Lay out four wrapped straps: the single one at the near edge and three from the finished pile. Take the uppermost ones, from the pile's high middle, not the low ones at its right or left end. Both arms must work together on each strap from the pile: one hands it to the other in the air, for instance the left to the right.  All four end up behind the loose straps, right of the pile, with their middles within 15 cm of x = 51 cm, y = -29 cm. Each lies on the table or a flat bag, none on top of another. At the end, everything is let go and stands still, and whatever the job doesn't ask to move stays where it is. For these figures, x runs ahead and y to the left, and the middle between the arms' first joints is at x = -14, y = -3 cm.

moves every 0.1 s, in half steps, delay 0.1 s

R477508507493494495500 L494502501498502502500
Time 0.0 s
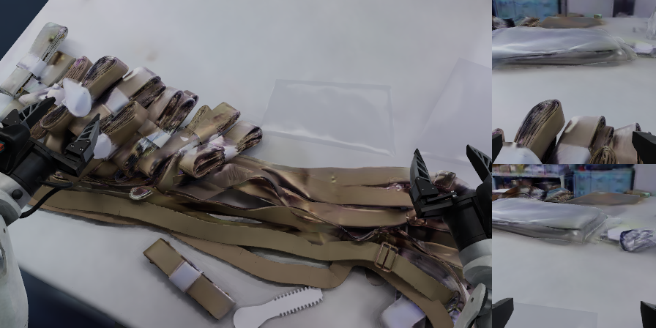C570 R575670318488524597599502511080e558695196 L429672340540527588591500459080e414696219

R453516511484488493500 L490502500495504503500
R440516514481486487500 L486502501493506504495
R438516515481484485500 L484502503495506505495
R451510510485486489500 L486502503497504505500
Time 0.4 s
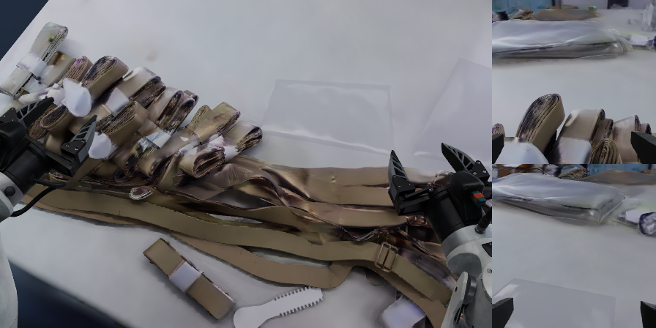C570 R565675320482536592598499519080e562693197 L427673340542532585589501455077e410695220

R452508506485488489500 L486502501495506505500
R440516504481486487500 L482504502491508506500
R451516500485486485500e603424504 L482502504493504505500
R456516495484486483500 L484502503495506505493
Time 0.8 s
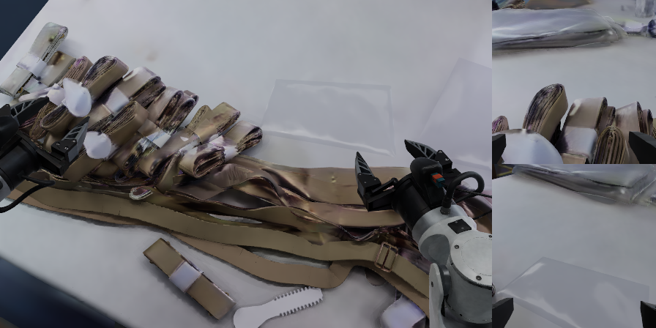C570 R553678321476547585596496529080e576684200 L425673340545537581587502451076e403692222

R441518491481484485500 L484504501493508505493e453474507
R454512493485486485500e571418537 L482502502493506505500e456474505
R459506490487486484500 L482506502493506505500
R448510484483486485500 L482506502493506505500
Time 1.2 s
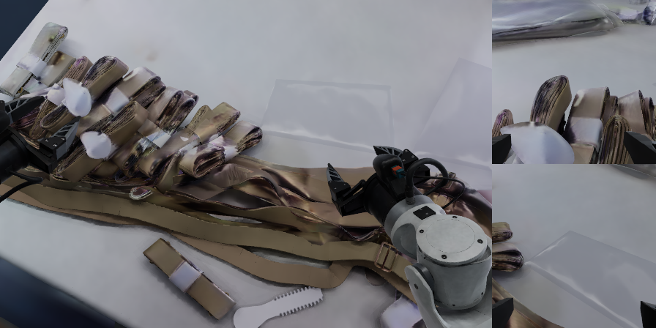C570 R542683319472560575592494539080e591670206 L422674340547542577585503447070e395688224

R450504486487486486500e537428552 L482502502493506505500
R454496483489488488500 L484502501493506505493
R451500477489488488500 L482502504493506505493
R444500475489486488500 L484504503493506504495e460466506
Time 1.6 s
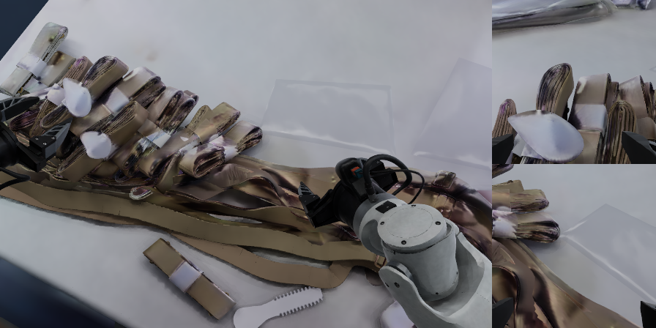C570 R528689312470573561586493550080e597656217 L418675340549549572582503442064e388682226

R449496471490488490494e509446553 L486504501493506504495e460464504
R451492469492488489494e504454550 L482508500491508508500
R453492469492488489500 L484506501493508507500
R447496462492488491500 L484504503493506505500
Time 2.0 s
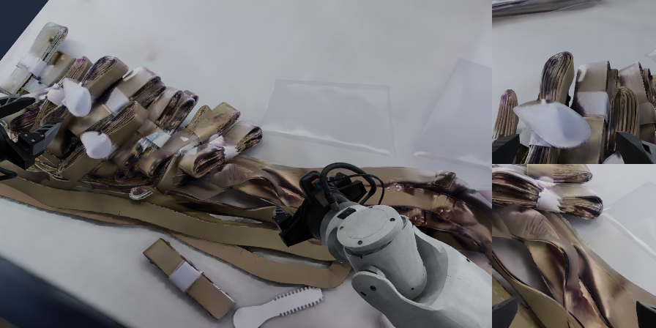C570 R519691305471581552582493556074e598650225 L415676340551554567579503438059e382676227

R446500454493488493500 L486504501493508505500
R445504448491488494500 L484504501493508505500
R447506447489488494495e485478548 L484504503493506505493
R445506448491488496495e484470552 L484504503493506505493
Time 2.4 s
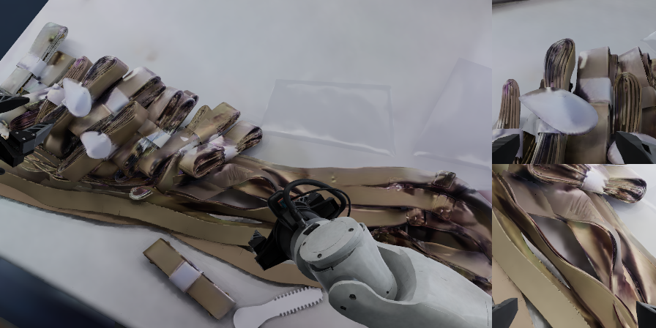C570 R509694295473586542578494562073e595648234 L412677340552559562575503434058e377670229

R452500455495488493500 L486504501493508505500e471456506
R449504451493488493500 L484504501493508505495e471452506
R445510448491488494500 L480508502491506506500
R444514446489488496500e464472562 L484508501491506506500
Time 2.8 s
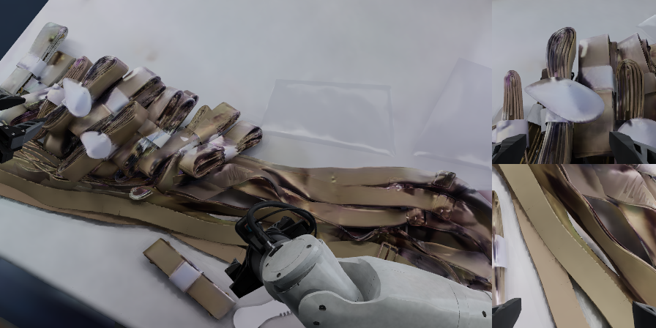C570 R499696283475591533573496568069e590644245 L409678341553565555571501430049e372662231

R445516448491488496495e461466561 L484508503493506505500
R453514456495490493495 L482512504495508505500
R453516458495490495500 L484514503495506505500
R465514470496492499500 L488510502495504503500e489470506
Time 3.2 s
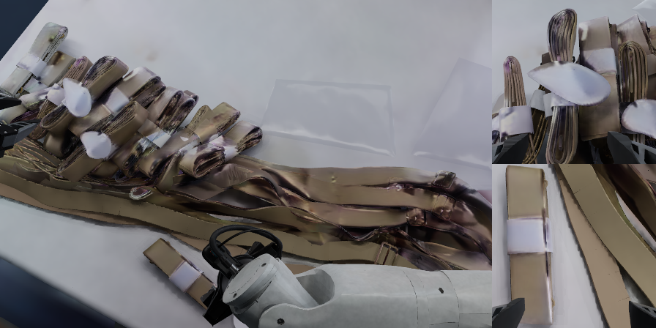C570 R491700274476594526569498572065e583641255 L406680341553569550568501427049e370657233

R473518479496496499500e473472530 L495510503498502500495e492478502
R478524482e473468530 L493514505498500502495
R482514491502496498500 L496518501
R484514489 L496512503
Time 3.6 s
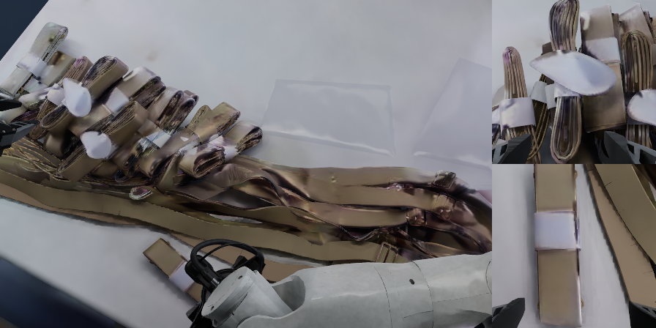C570 R485704269477595523567499574065e577639261 L405682342553570548567500426045e369653234

R486514491 L496508503
R490512490e483484516 L496508503
R490510492e485478515 L496506503
R492506500502498498500 L498506502
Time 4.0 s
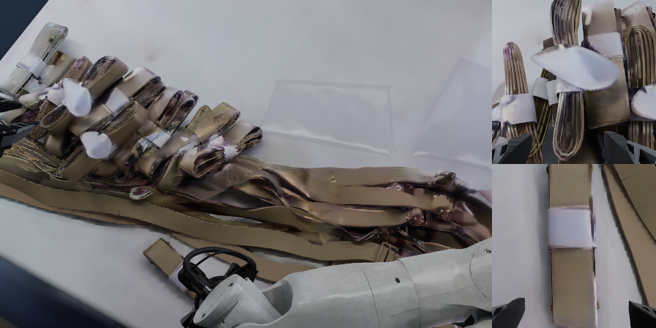C570 R483707267476595522567499574065e574638264 L404684342553571548567500426045e369653234

R491508498 L498506502
R493508495 L498506502e496488501
R495506495 L498504502e496488501
R497504496e493486505 L496504499
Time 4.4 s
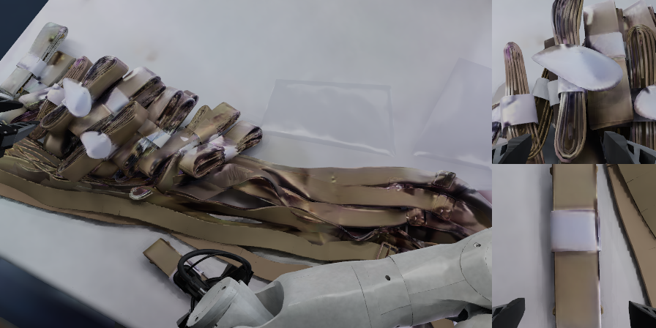C570 R482708266477595522567499575065e572637265 L404684343553570548567500426045e368653234

Re495484505 L498504500
R499498504
hold
hold
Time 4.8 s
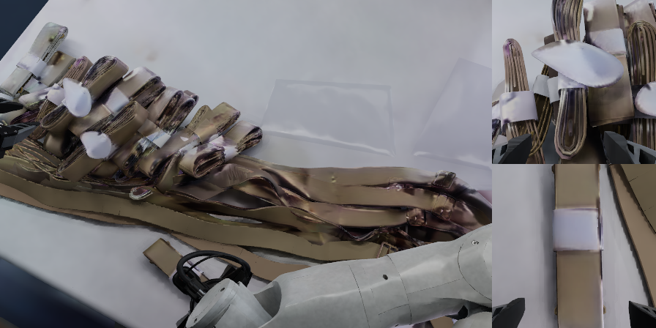C570 R481708266477595522567499575065e571636266 L404685342553570548567500426045e369653235

hold
R491522508498498500500 L510516510500502500500
R485544517 L522532520
R483558516498496498500 L531540524498504500500
R480562514 L534540526
R484556509 L529536525
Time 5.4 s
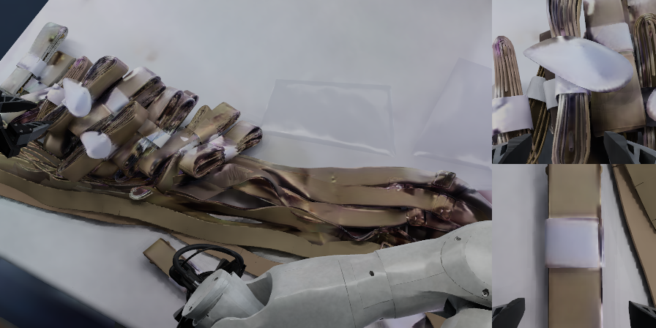C570 R479716270477595522565499576065e569640267 L408691346553571546566500425045e370654238

R487552505 L526534519
R490542502 L522528516
R492536500 L517522513
R495520497498498500460 L510512508500500500460
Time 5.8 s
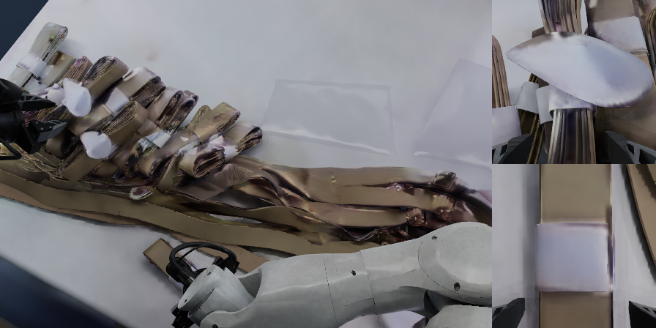C570 R476726272477595521565499576065e566646267 L412698350553571546566500424045e373658242

R499508496498498500460e503512495 L505504503500500500460
R500502498498500500460e503510495 L502500500500500500470
R502502500498502500461 L502500500500500498477
R502502500500500500461 L502500500500500498478
